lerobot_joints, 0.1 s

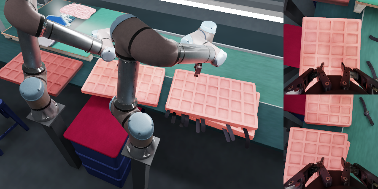R joints 58 -82 108 -117 -89 48, 509 -463 158, 2 0 -100, 98 19 2, 65. L joints 39 -77 112 -124 -90 29, 423 -13 98, -1 1 -100, 98 18 0, 65. Camera -467 -488 1028, 60 23 -76, 36 -93 0
{"right_j1.pos": 58.0, "right_j2.pos": -82.1, "right_j3.pos": 108.5, "right_j4.pos": -117.4, "right_j5.pos": -89.0, "right_j6.pos": 47.6, "right_grip.pos": 74, "left_j1.pos": 38.7, "left_j2.pos": -76.9, "left_j3.pos": 112.1, "left_j4.pos": -124.1, "left_j5.pos": -89.7, "left_j6.pos": 28.5, "left_grip.pos": 74}

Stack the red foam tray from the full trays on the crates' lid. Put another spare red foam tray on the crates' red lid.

{"right_j1.pos": 45.1, "right_j2.pos": -84.6, "right_j3.pos": 111.8, "right_j4.pos": -118.2, "right_j5.pos": -88.5, "right_j6.pos": 39.7, "right_grip.pos": 75, "left_j1.pos": 37.3, "left_j2.pos": -77.4, "left_j3.pos": 112.4, "left_j4.pos": -123.9, "left_j5.pos": -89.7, "left_j6.pos": 29.3, "left_grip.pos": 74}
